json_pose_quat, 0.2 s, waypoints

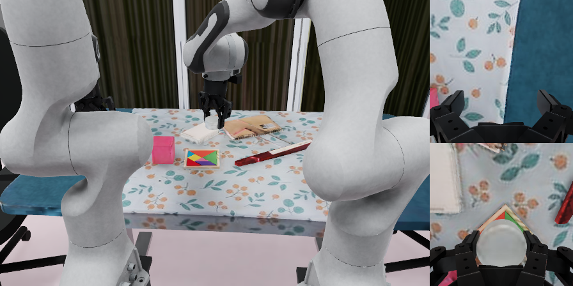R 566 71 123, 0 5 -100, -60 -80 -4, 51. L 411 422 160, 0 0 -100, -10 99 0, 85. Camera -532 -42 643, 87 9 -48, 10 -100 -1
{"right": {"position": [0.566, 0.071, 0.123], "rotation": [0.022, -0.948, 0.317, 0.009], "gripper": 0.051}, "left": {"position": [0.411, 0.422, 0.160], "rotation": [0.000, -0.050, 0.999, -0.002], "gripper": 0.085}}

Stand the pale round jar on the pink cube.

{"right": {"position": [0.541, 0.155, 0.131], "rotation": [0.002, -0.962, 0.272, 0.001], "gripper": 0.011}, "left": {"rotation": [0.000, -0.049, 0.999, -0.001]}}
